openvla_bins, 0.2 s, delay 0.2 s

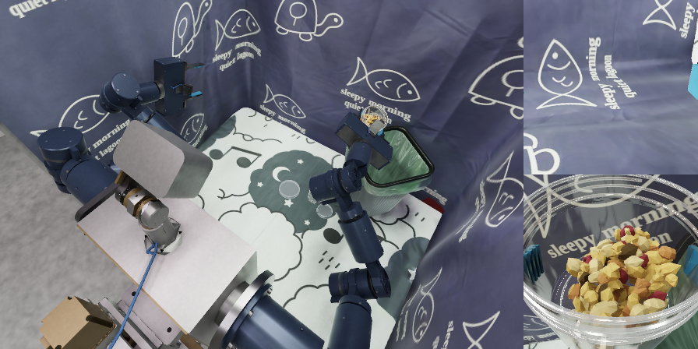R 333 -162 875, 42 -57 71, 77 63 5, 79. L -209 -316 955, 58 -41 70, -19 77 61, 92. Camera 1017, 0 -58 -82

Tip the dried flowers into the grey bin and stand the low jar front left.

132 127 126 137 108 142 203 128 128 128 128 128 128 251
